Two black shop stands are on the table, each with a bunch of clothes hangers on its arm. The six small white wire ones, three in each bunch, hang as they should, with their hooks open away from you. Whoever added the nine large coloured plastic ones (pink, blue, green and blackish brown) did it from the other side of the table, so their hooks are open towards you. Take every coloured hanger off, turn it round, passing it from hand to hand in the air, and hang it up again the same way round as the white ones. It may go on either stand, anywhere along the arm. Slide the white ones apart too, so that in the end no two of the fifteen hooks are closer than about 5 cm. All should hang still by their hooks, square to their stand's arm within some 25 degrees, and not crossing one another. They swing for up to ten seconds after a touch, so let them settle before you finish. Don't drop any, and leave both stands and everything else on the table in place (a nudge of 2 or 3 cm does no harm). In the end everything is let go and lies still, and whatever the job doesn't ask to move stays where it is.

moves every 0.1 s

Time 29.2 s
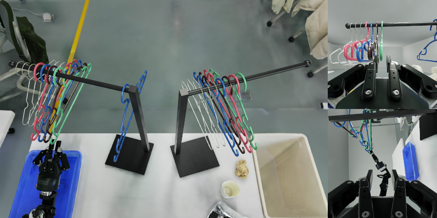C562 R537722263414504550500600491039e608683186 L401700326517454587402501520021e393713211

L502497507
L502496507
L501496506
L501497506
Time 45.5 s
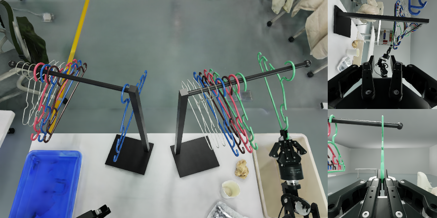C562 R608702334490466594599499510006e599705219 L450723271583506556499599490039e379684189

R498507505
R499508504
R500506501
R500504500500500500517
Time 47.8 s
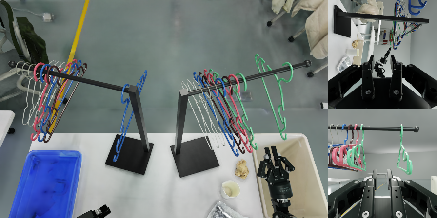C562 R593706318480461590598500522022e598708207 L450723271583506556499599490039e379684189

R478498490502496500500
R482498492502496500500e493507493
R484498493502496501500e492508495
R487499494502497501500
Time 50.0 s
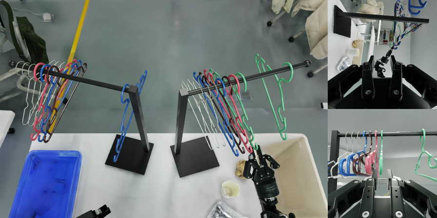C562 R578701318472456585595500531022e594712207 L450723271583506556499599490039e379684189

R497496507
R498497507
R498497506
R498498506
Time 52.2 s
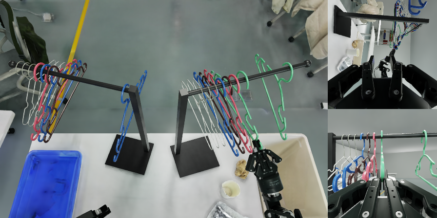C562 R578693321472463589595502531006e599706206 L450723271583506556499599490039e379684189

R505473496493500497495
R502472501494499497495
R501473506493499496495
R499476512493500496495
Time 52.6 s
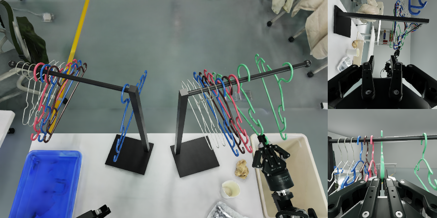C562 R579684323470475592595502531006e606697204 L450723271583506556499599490039e379684189

R498477515494500496495
R498485514493499497495
R498492512493499497495
R500501505493500498495
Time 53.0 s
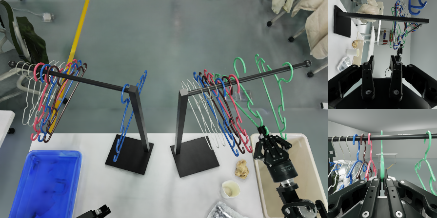C562 R579681328469487594595503532006e609691208 L450723271583506556499599490039e379684189

R502508499493500499495
R504512491494500499495
R505513486495499499495
R506515480495499500495
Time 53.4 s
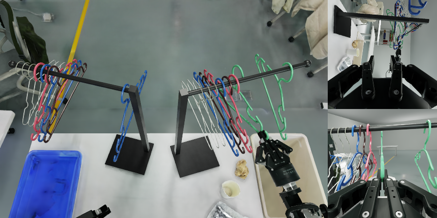C562 R580686324468495595595505532006e610687204 L450723271583506556499599490039e379684189

R508516477495500501495
R508521473493499503495
R508524472491499504495
R506519480493500503495
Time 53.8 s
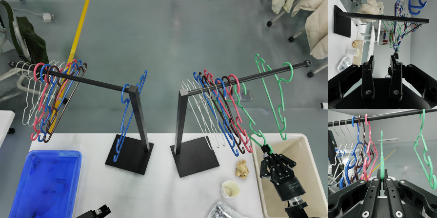C562 R584693314467502595594513532006e611683194 L450723271583506556499599490039e379684189

R504520481492499505495
R504523478490498508495
R504523480491499507495
R502524481489499509495e495500485
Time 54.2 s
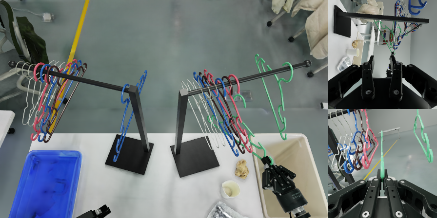C562 R585702306465511593591526531006e610681188 L450723271583506556499599490039e379684189

R500527479487499512495
R497526479487498513495
R494525479486497513495
R490521481487497513495
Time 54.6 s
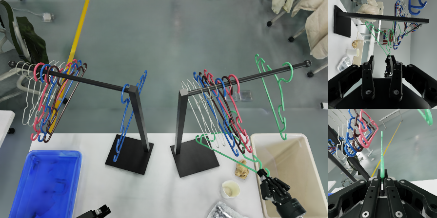C562 R582713298458521588583549527006e609680184 L450723271583506556499599490039e379684189

R487518482488496513495
R480514483488494514495
R477512485489494514495
R474510488490493514495
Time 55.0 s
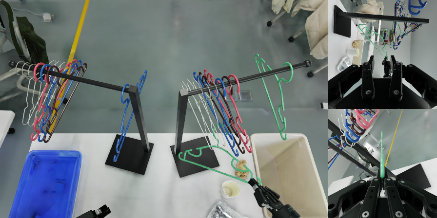C562 R574719291447526581568569523006e609679184 L450723271583506556499599490039e379684189

R472507489490493515495
R472505492490493514495e499512505
R471505493491492514495e498515506
R471503495492493515495
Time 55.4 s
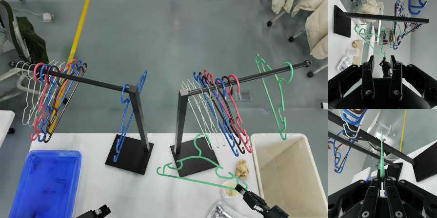C562 R562722287433524570549585517006e608683186 L450723271583506556499599490039e379684189

R471503496491493515495
R471503497491493515495
R471503499491493515495
R471502501491493515495e501511521
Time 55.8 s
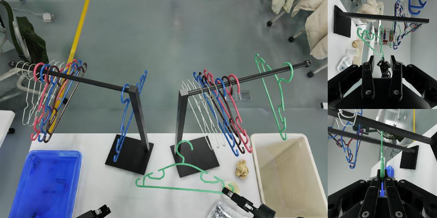C562 R550724284422518560527596508006e608689192 L450723271583506556499599490039e379684189

R472501502492493514495e501508523
R483499502495495507495
R486498503496496506495
R484500502495496507495
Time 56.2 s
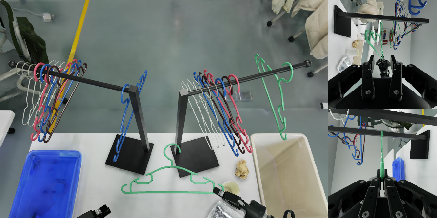C562 R542725285416513552515599500006e608692198 L450723271583506556499599490039e379684189

R484501502496497508495
R488500502497497506495e502500515
R493499501498498504495e505492513
R496499502499499501495
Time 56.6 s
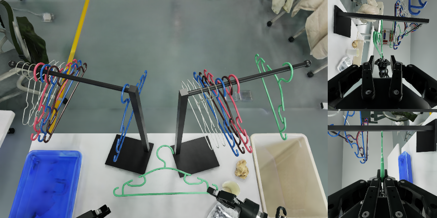C562 R537725285413508549507600496006e608693202 L450723271583506556499599490039e379684189

R495499502498499502495
R494500501498498503495
R494500501499498503495
R494500501499499503495e501498509
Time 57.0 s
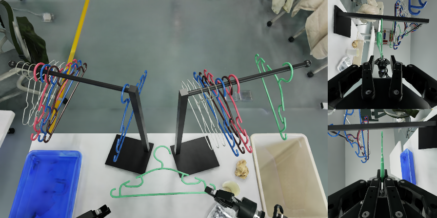C562 R535725285412506547503600493006e607694204 L450723271583506556499599490039e379684189

R493500500498499503495e502496510
R496499501
R499499502
hold
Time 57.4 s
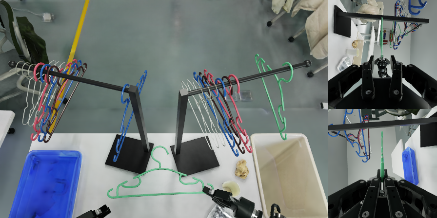C562 R533725285411505546501600491006e608693206 L450723271583506556499599490039e379685189

hold
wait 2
L503500504500501500500
L505501509500503500500
L508501516501504500500
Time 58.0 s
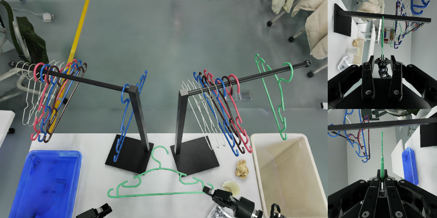C562 R533725285411505546501600491006e608693206 L452724273584507554499599489039e379687191

L509500519501505499500
L509498517501504499500
L506498512
L505499509501502499484e497501515
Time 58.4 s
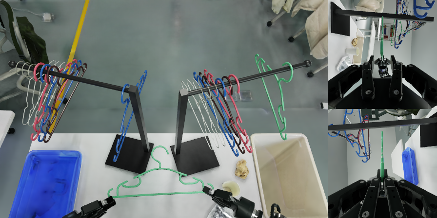C562 R533725285411505546501600491006e608693206 L455725278586506550499599489036e379691197

L504500508501503499484e497499517
L502498511502502501490
L503498508501502500500
L504499506
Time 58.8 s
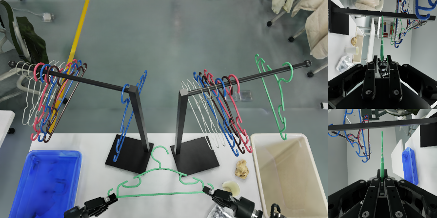C562 R533725285411505546501600491006e608693206 L456725281588506547499599490024e378692202

L503500506500501500500
L503500506500502500500e498499512
L503499505e498497512
L500497505501500500475
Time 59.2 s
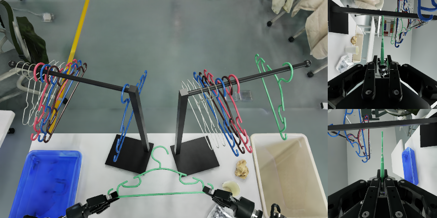C562 R533725285411505546501600491006e608693206 L457725282589506546499599490019e378692205

L500498502501500500475
L500500501500500500486
L500500501500500500495
L500500501500500500495
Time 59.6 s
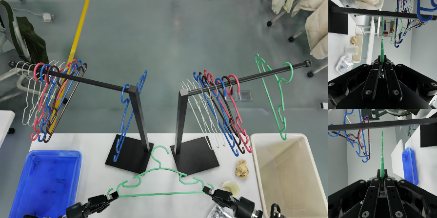C562 R533725285411505546501600491006e608693206 L457725283589506546499599490005e378692205

L500500501500500500495
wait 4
R500500499500499501535
R500500499500499501535
R500500501500500500527
R500500500500500500508
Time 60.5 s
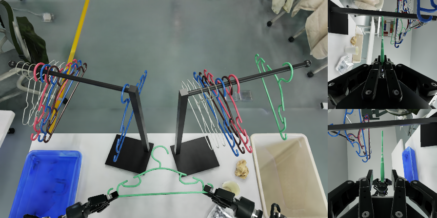C562 R533725285411505546501600491039e608694206 L457725283589506546499599490005e378692206

hold
hold
hold
R502500492
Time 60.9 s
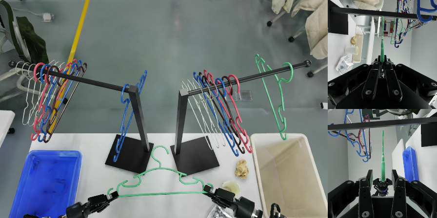C562 R533725285411504545500600492039e608693206 L457725283589506546499599490005e378692205

R503498485500501500500
R504496475500502500500 L497498500502499501495
R505495467500503500500 L494497500503498503495
R506496463 L486495499505496507495
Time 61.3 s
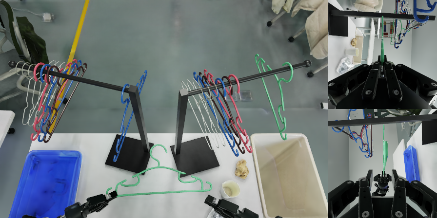C562 R535723275412503548500600493039e610687199 L455724283588506548496600493005e377690204

R506497463498502500500 L481494498507494510495
R505497470 L477493497509493513495
R504498476499502499500 L475493496510492515495
R503499488 L474493496510492515495
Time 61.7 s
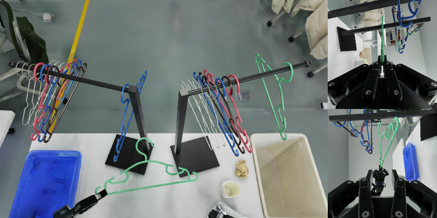C562 R537721264414504550500600492039e611679192 L446719284580513559479598507005e375678199

R501501495 L475494494509492515495
Re496507492 L476494495509492515495
Re495508491 L477496494509493515495e502471485
L477496494509493515495e504478482
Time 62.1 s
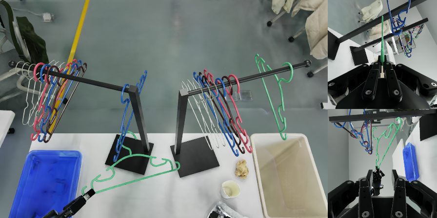C562 R537722263414504551500600492039e610681189 L436714284569517570458588520005e374665195

L476499493507491514495
L477499493507492514495
L479500493507492514495e509495473
L479499495508492514495e511505468
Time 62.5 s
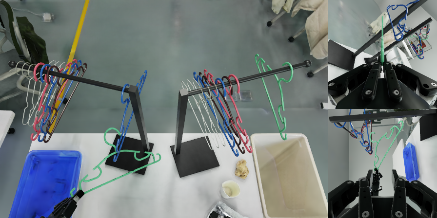C562 R537721263414504551500600492039e610681188 L427711283557520580438574526005e377660187

Re496506494 L478495498510491513495
Re496507494 L480493501511491513495
L483493502511491513495
L487493505512492513495
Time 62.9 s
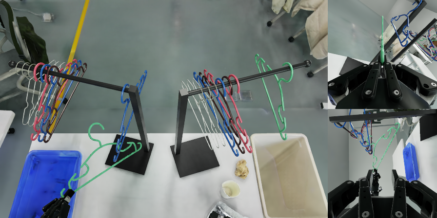C562 R537721263414504551500600492039e609682187 L420709284543516589422556527005e380662180

L491492508513494513495
L498490514515495512495e500522499
L503489517516495512495e499529503
L509483521518496511495
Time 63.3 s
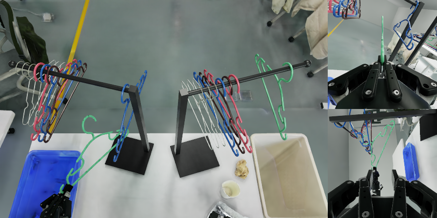C562 R537721263414504551500600492039e609682187 L419707289534506594411535529005e380671179

L512482522518496510495
L516478522519496510495
L517476521519495510495
L519472519519495508495
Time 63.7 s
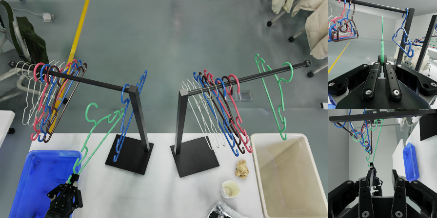C562 R537721263414504551500600492039e609682187 L425701296528488595405513530005e382686184

L520471517519495506495
L518471514518496503495
L515473512516497501495
L514479516513499500495
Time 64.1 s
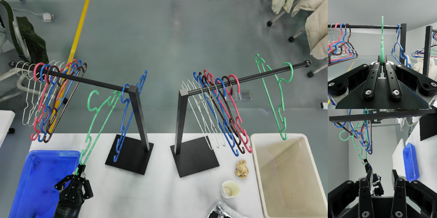C562 R537721263414504551500600492039e609682187 L432691302525469592404502527005e388702189

Re498504497 L514483520510500499495
Re498504497 L514490524508500499495
L513496525506500500495
L512504524504501500495
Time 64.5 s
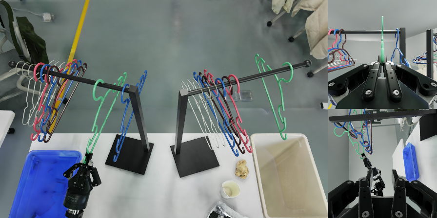C562 R537721263414504551500600492039e608683186 L437689310525461589404500527005e392711199

L511509520504501500495
L506506512
L505507508
L505509507502501500495
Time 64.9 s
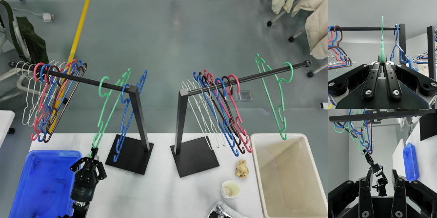C562 R537721263414504551500600492039e608683186 L440693316526458587404499528005e396715205

L505511508502501500495
L503506505
L503505503502500500495
L502505502503500499495
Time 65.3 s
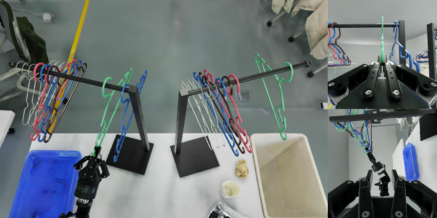C562 R537721263414504551500600492039e608683186 L442696318526456586404499528005e399717207

L502506502
L502505502
L502504502
L501504502502500500495
